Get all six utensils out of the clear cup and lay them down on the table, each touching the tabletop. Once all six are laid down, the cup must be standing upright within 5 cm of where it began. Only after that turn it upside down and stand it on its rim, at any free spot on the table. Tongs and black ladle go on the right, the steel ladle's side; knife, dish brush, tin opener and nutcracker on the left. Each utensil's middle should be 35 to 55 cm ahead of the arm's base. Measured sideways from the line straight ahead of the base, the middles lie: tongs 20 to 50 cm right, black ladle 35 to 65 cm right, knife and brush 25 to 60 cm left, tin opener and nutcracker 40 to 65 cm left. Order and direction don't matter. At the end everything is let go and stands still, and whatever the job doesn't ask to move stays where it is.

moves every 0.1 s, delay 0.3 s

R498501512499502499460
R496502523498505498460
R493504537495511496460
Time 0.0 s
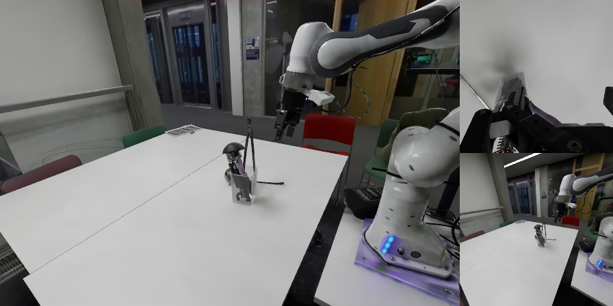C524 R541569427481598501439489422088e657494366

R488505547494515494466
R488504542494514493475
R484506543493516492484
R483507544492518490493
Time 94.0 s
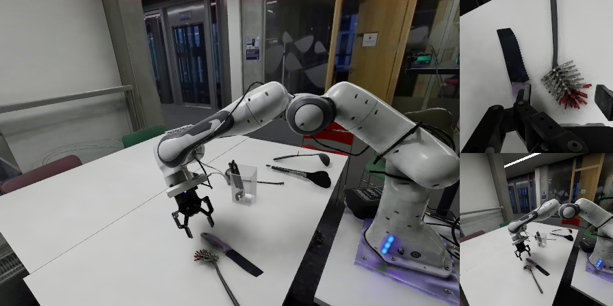C524 R469634398540582459412521457072e552537406

R492485531527508500500
R492485531527508500500
R493486532527508500500
R493486532527508500500
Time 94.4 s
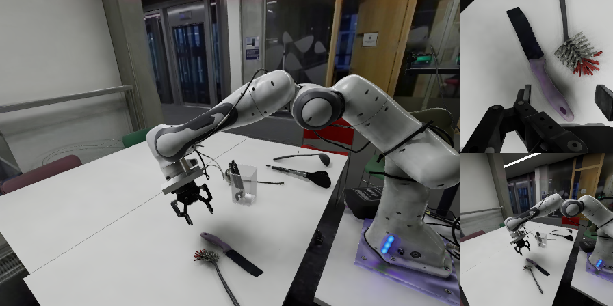C524 R469628407541589480411534471072e553531402

R493487532527508500500
R494486531527507500500
R495487531527507500500
R496486531527507499500
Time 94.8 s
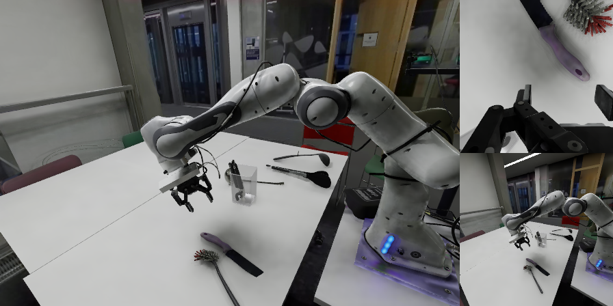C524 R469623419542591501410541489072e554529397

R498487530526507499500
R499487530526507499500
R501488530526507498500
R503490529526507498500
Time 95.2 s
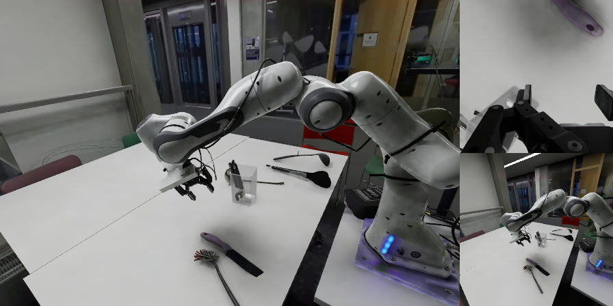C524 R470618430544587522410543508072e554528394

R505492528527507498500
R506495528527506498500
R509496526527506498500
R512497525527506498500
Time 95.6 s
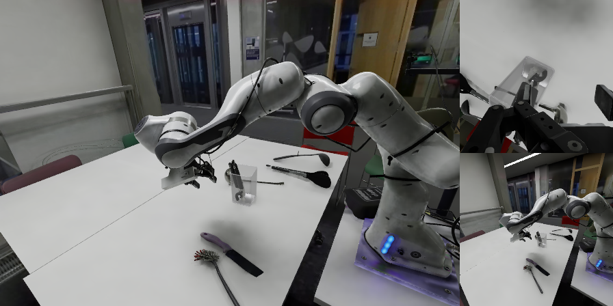C524 R474613441549578539413541527072e553529390

R515497523527506498500
R517496522527506498500
R517497518525505498500
R515498514523504498500
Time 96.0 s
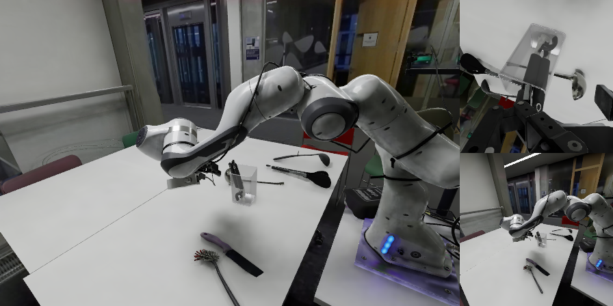C524 R480610451554564554417534544072e553530387

R511499509519503498500
R504500503513501499500
R502501501511500499500
R501500500510500499500
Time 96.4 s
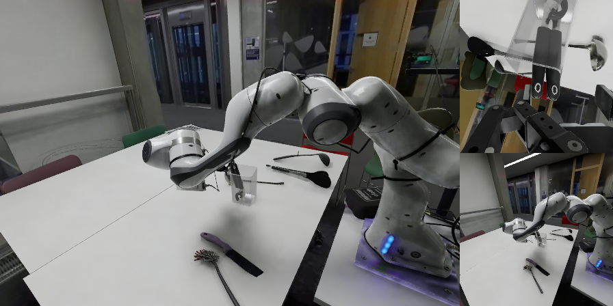C524 R487609457560550563421525556072e553530384

R501500500510500499500
R500501499509500499500
R499502499509500499500
R498502499509499499500
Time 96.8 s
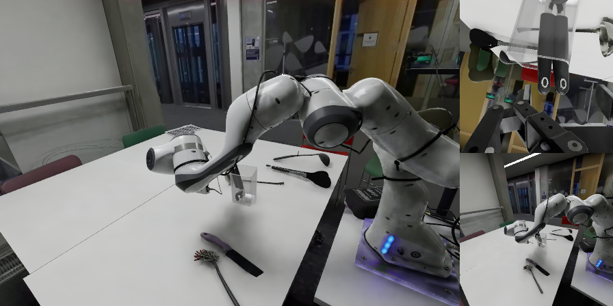C524 R490608459562544565423521560072e552531383

R498502499509499499500
R495503497507499499500
R493503495504498499500
R491503494503498499500
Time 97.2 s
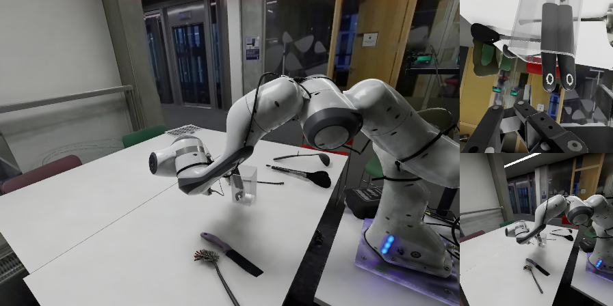C524 R493607461564539567424517563072e552531382

R490503493502497500500
R489503493502497500500
R489503493502497500500
R490504494502497500500
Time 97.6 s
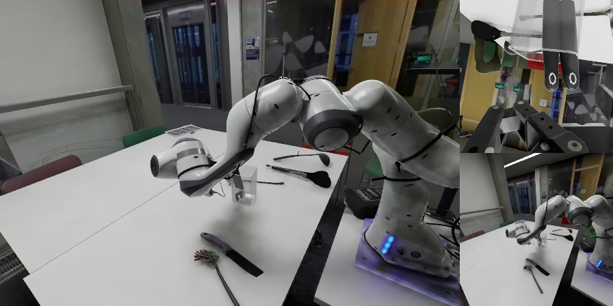C524 R493607461564538567425516564072e552532381

R492503497
R494502500
R495501502
R497500503
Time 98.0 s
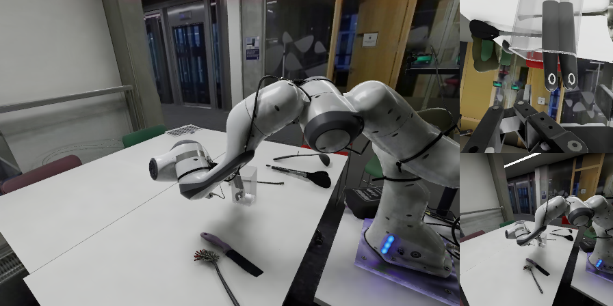C524 R492608459563536569423515562072e552533380

R499500502
hold
hold
hold
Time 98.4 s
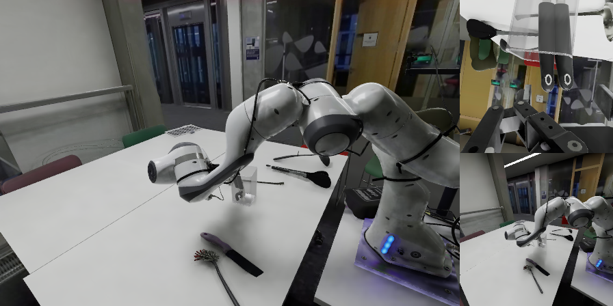C524 R491608459562536570423515562072e551534380

hold
hold
hold
R507505506
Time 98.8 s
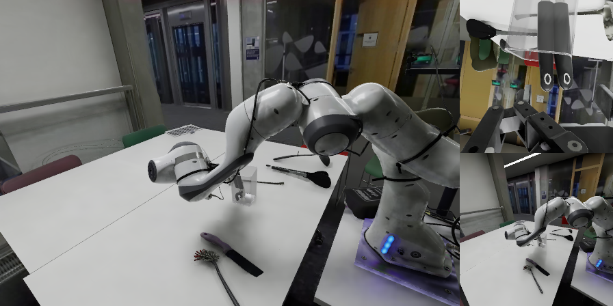C524 R491608460563536569423515562072e551534381

R513509512
R514509513
R516509515
R515507514
R515505512
R514503509
R513501507
